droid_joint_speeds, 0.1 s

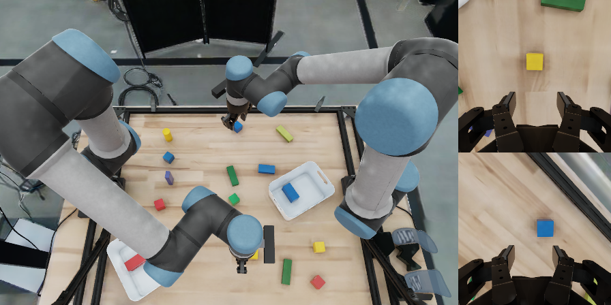R joints -225 -75 117 -132 -90 1, 262 -13 101, 0 0 -100, 68 -73 0, 50. L joints -218 -76 118 -131 -90 -35, -191 -15 110, 1 0 -100, -100 4 -1, 53. Camera -309 15 1029, 43 0 -90, -1 -100 -1

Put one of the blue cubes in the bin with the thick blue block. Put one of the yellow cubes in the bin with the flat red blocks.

[-0.07, 0.19, -0.04, -0.13, -0.01, -0.08, 0.41, 0.08, 0.32, -0.18, -0.13, 0.02, 0.10, 0.37]
